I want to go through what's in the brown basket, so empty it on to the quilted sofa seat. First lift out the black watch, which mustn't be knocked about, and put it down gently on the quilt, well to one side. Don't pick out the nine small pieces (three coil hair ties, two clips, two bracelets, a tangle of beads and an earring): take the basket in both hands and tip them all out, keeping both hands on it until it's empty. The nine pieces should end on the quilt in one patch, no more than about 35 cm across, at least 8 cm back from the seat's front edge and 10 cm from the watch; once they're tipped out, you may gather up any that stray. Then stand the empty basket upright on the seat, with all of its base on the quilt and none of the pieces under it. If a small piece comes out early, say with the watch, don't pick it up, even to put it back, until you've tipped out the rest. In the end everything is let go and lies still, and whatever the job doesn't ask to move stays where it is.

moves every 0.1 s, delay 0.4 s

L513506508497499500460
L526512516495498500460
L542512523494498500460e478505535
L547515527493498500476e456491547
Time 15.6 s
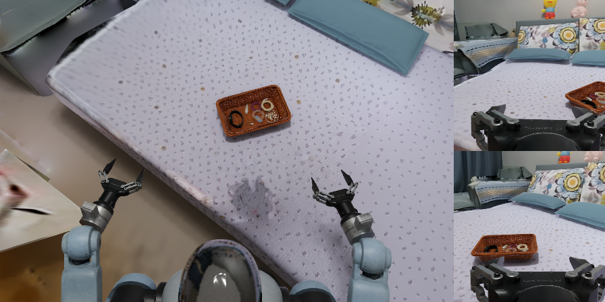C567 R583764342477529593597498524104e591772187 L419761350529525592595503470104e399774198

L553518527492499501488
L552521527491499501495
L552519527491499500500e473492583
L550519529492498501500e489497586
L549518530492498501500
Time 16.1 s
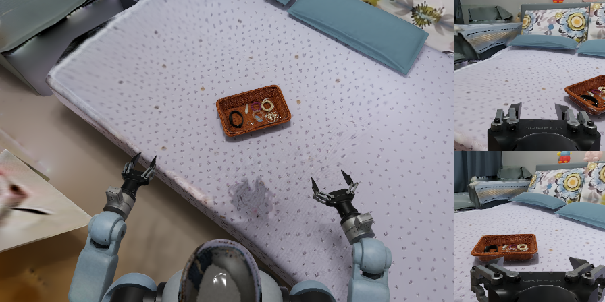C567 R583764342477529593597498524104e591772187 L436770362521537590597499477052e390775217

L550518530492498500500
L550517531492497500500e532508574
L549518531492497501500e538506569
L547518531492497501500
L547520530491497500500
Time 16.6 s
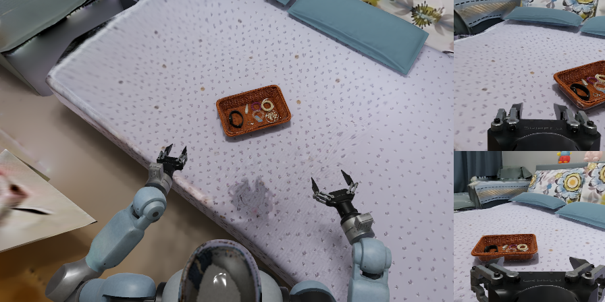C567 R583764342477529593597498524104e591772187 L461781376516552584599496483051e387775256

L546521531491496500500e548497550
L545521531491496501500e546490548
L544520531491496501500
L544521531491496501500
L543522530491496501500e548479537
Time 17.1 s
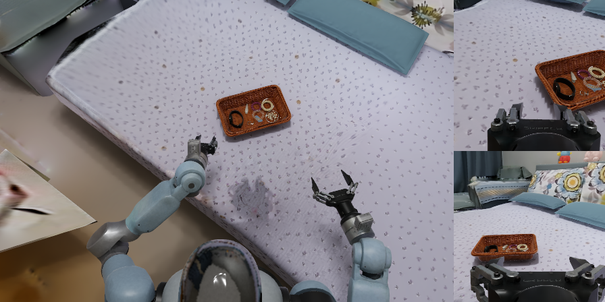C567 R583764342477529593597498524104e591772187 L486791391511565575599493491051e410778285

L542522529491495501500e545472536
L534517527493496501500
L530515522494497501500
L512510512496498501500
L502504504e501490507
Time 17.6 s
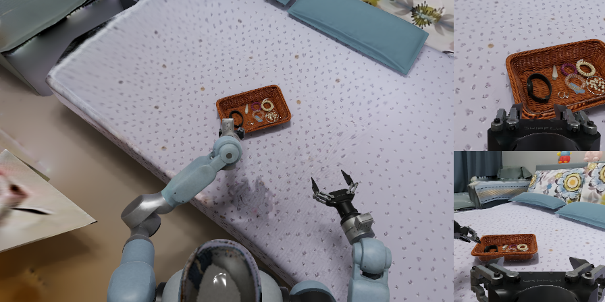C567 R583764342477529593597498524104e591772187 L509801406506576565600493499051e434772304

L497502501e495493505
L497499502
hold
hold
L500509507500499500494
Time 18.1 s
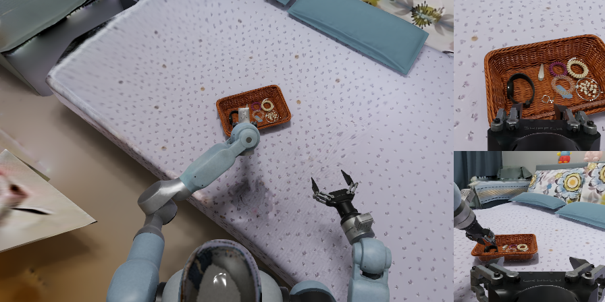C567 R583764342477529593597498524104e591772187 L517805411504580560600494502051e445765311

L499518514499499501494
L499525517498499501488e505484511
L499523518499499501488e504481512
L494519518500499503488
L497511509500499502489
L500509507500499500493
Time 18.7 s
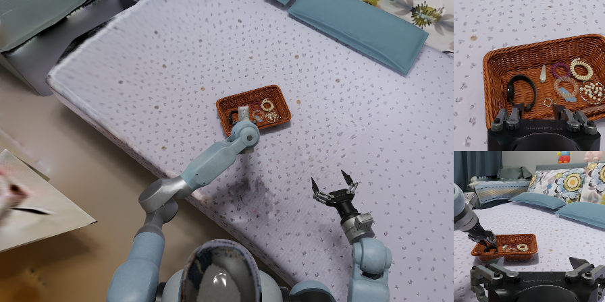C567 R583764342477529593597498524104e591772187 L518811416504580559600493502043e446763313

L501509508e500484509
L498510508e499481510
L494505509
L496506506
L500506504
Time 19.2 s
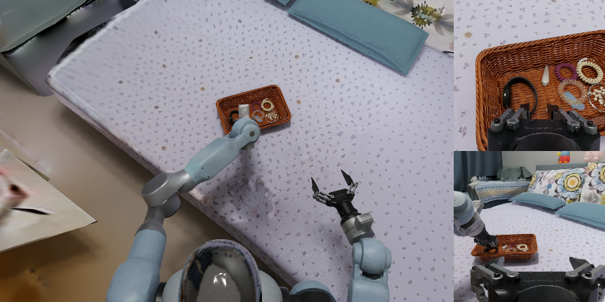C567 R583764342477529593597498524104e591772187 L518819421504581558600493504028e448758316

L501504504e503489505
L500504505e503487506
L497503507
L498504504
L501502501500500501494
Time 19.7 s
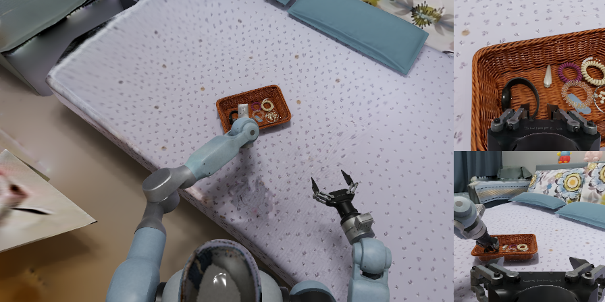C567 R583764342477529593597498524104e591772187 L517822424503581559600494504028e449753318

L501500500500500501494
L501499500500500500488
L500500500500500500488
L500500500500500500489
L501500500500500500491
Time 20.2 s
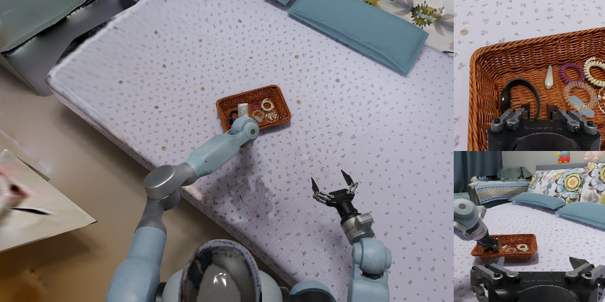C567 R583764342477529593597498524104e591772187 L517823425502581559600495504024e450751319

L500500500500500500493
L501500500500500500495
L501500500500500500495
L501500500500500500495
L501500500500500500495
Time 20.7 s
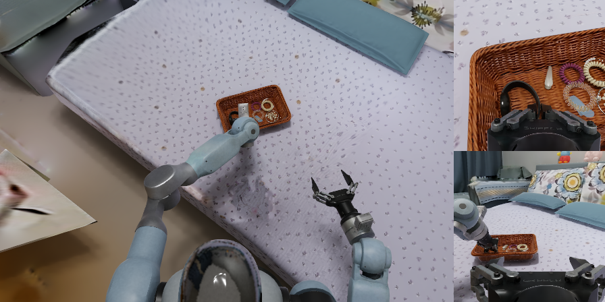C567 R583764342477529593597498524104e591772187 L516823426502581559600495504007e450751319

L501500500500500500504
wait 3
L500494500
L500488500
L499474501
L497464502
L490454503e479479509
L482449503e472475509
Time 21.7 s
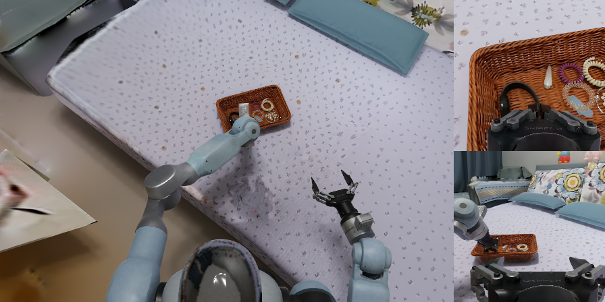C567 R583764342477529593597498524104e591772187 L517822425501581559600495504007e450750320

L459464508
L447484507
L438499505500500502500
L441502504
L443503504
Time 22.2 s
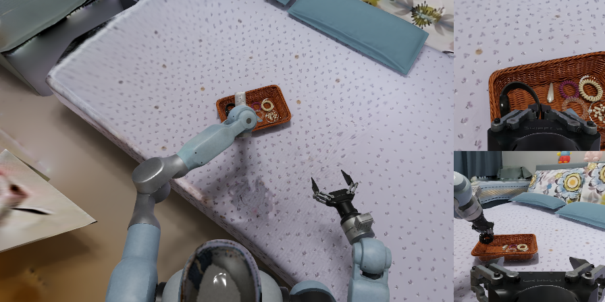C567 R583764342477529593597498524104e591772187 L511803426502581559600495504007e441743322

L439503505501500502500e457490489
L438503504e459487488
L439501504
L439503505501500502500
L439505506
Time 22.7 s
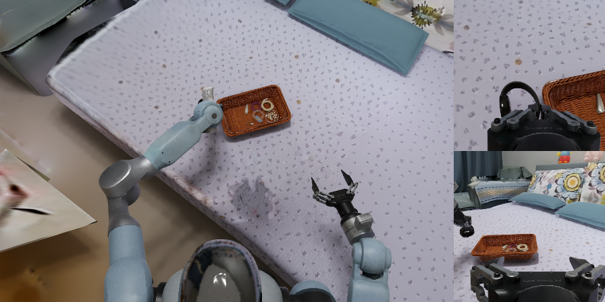C567 R583764342477529593597498524104e591772187 L478802429500581559600497504007e417740318

L440510504500499502500
L437514504e476489488
L442522503e481491489
L443524505500499502500
L458526503
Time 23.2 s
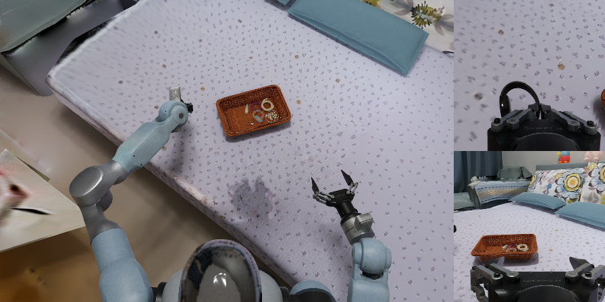C567 R583764342477529593597498524104e591772187 L448804432499580560600499503007e400736312

L469528500
L484523499
L491518499e502497503
L498512500e503494504
L498508501
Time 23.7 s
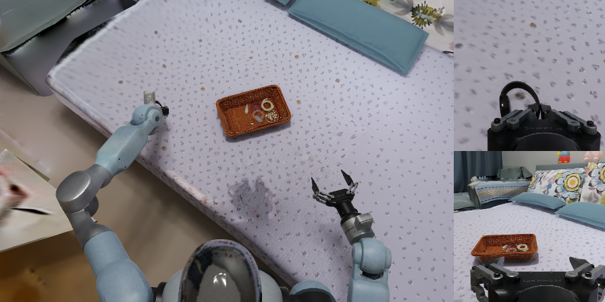C567 R583764342477529593597498524104e591772187 L427815434498580560600500503007e394735308

L498506501
L498507500
L498506499
L498502500e501496502
Le500496502
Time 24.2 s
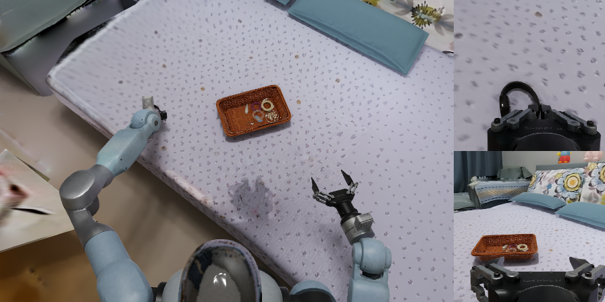C567 R583764342477529593597498524104e591772187 L425822434498580560600500504007e395735308

hold
hold
hold
hold
R493505508498496495460 L499501500500500501522
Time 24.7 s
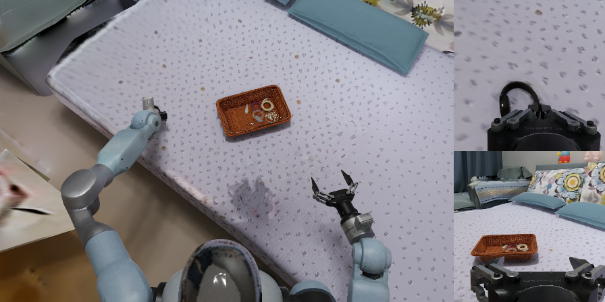C567 R583764342477529593597498524104e592772187 L425824434498580560600500503007e395734309

R486510517496492489460 L499501500500500501522
R480514525495488485460e561470532 L500501499500500500517
R477517528495486483475e568458541 L500501499500500500505
R476519528494486482487 L500487496e493487499
R477519529494486482495 L500474492e487480496
R477517530494486482500e552437568 L508458490502499499523
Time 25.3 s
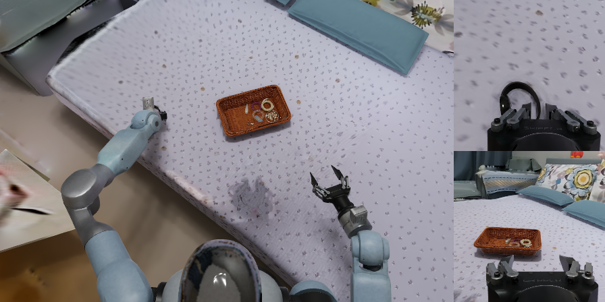C567 R579767347473535590594489532069e601768194 L424824434497580560600501504025e395734309

R479518530494486482500e546419574 L518455484502499497523
R480518529494486481500 L538469482505498494515
R483518530494487481500 L549484482507496492500
R475516534494485480500e492512575 L559499476505497491500
R472512539494484480500e493481583 L556501477505497491500
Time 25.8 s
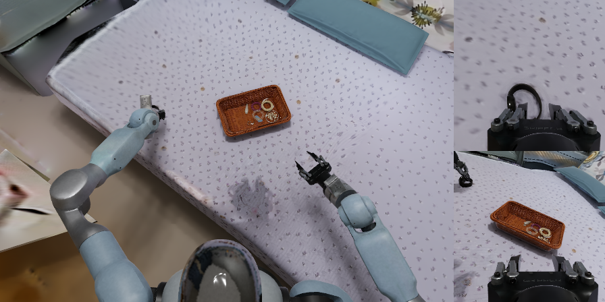C567 R563777363464556575571465561051e630744225 L426811429496580560600500506047e390729306

R475514539494484478500e491459587 L556501479505496491500
R477517541494483476500e482454589 L557502478505496491500e511526501
R478518543493482474500e472463589 L558502478505496491500e513530501
R480516543494483474500e463471582 L556503477505496491500
R482512539495486479500 L556502478506496491500
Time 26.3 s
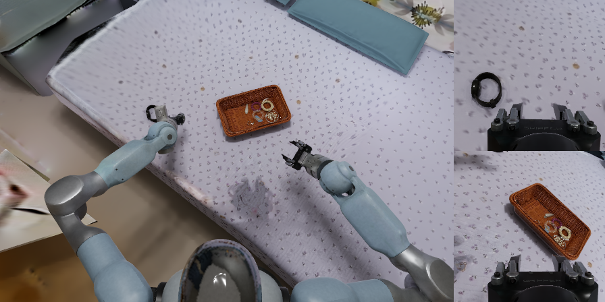C567 R552786376467572560545456578051e630734259 L450807420501572570598484515049e389733304

R483515533494487482500 L555502478506496491500
R482515533495488482500 L554502478505496491500
R483515533495488482500 L553502479505496492500e529531502
R485513528495489484500 L544502482504497493500e526529500
R490510525497492487500 L536504484502497493500
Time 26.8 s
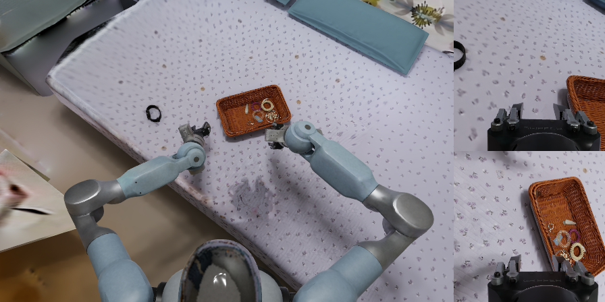C567 R538795393483589542499457590051e614721295 L477807409504563578592467522049e398745306

R497505515499497493500 L517500493502498497500
R503501506 L507500498
R504499502
R502499501
R502499501
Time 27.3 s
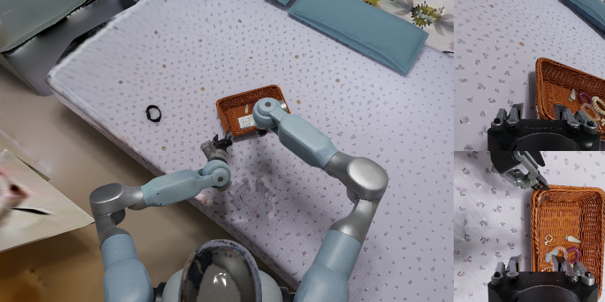C567 R529802405499594535473466590051e593716313 L497808402506557582586455524049e408755307

R502499501
hold
hold
hold
R501509503500499500493 L500506507499500500495
R501519506499499500493 L501512515499500500495
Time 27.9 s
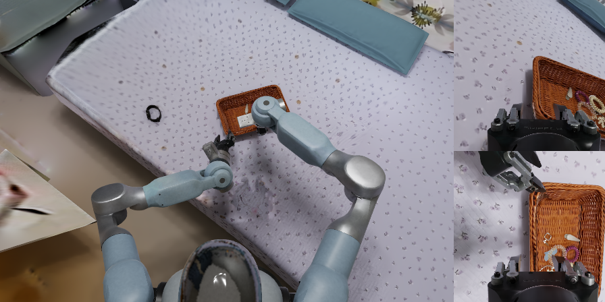C567 R530801405500594535474466590051e592716314 L496808402506557582586456524049e410756308

R500527507499500500495 L502514520
R500526507 L502514519
R501523506 L501512517
R500519504 L501510513
R500515503 L501507511
R499512503 L502506508
R499508502 L502503505e506506499
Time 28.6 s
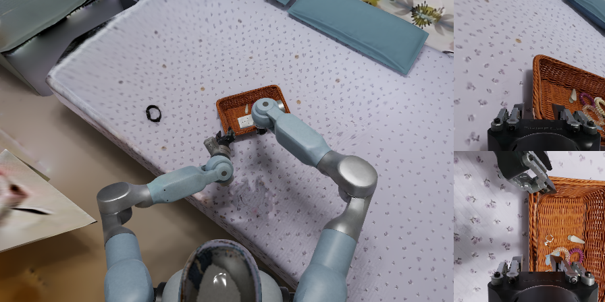C567 R531811409499594535473467590045e589720315 L497814410506557582586456524045e413757309

R499508501 L502503504e506506499
R499508501 L502503505
R499508500 L502503505
R499508501 L502503505
R499509501 L502503505
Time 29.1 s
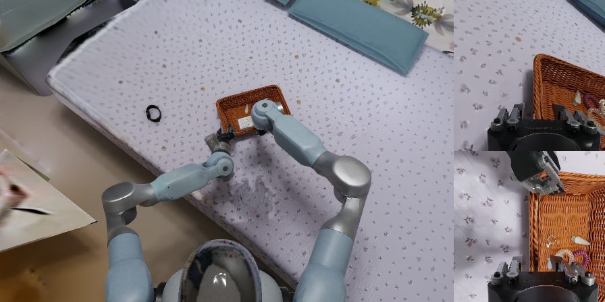C567 R531815411500594534473467590045e587723316 L497817414506557582586456525045e416759309

R499507500 L502502503
R499504499499499501460 L502501501500500500460
R498502500500499501460 L502500500500500500460
R498502500500500500467 L502499500500500500467
R498502499500500500486 L501501499499500500486
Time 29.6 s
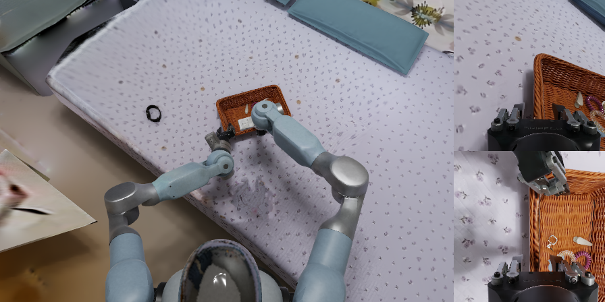C567 R532819412500594534473467591045e586724316 L497819417506557582586456525045e417760309

R498501500500500500491 L502500499499500500486
R499501500500500500491 L503500499500500500486
R499501499500500500491 L503500499
R499501499 L502500499
L502500499
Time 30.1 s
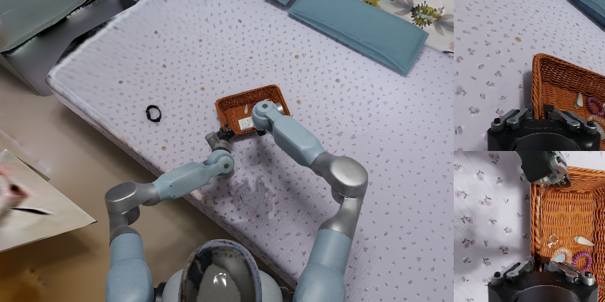C567 R532819412499594534473467590010e586724316 L497819417505557582586456525015e418759310

L502500499
L502500499
L502500499
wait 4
R498488500499500503491 L501485500499501502490
R497475500499500505491 L500470500499501505490
R495461504500502511491 L499447507500502510490
R493454507500504516491 L497435512500504514490
R493457509499506518491 L500435517500506516490e509470518
R493462510500507519491 L502439519500508517490e512472516
R495470510500509519491 L506448520501509517490
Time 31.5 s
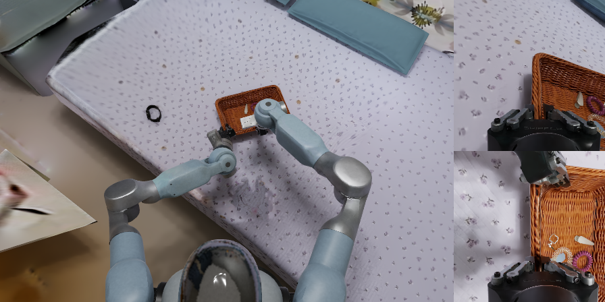C567 R531813410492594532477467592010e589724314 L496810416500560580591466525015e419754313

R495475511501509519491 L509453521501509517490
R496480511502510519491e514519488 L511460522502510517490
R497482513503512518491e513521487 L513462523503511516490
R495485514503514516491 L514468526503513514490
R495485516504515514491 L515471528504515512490
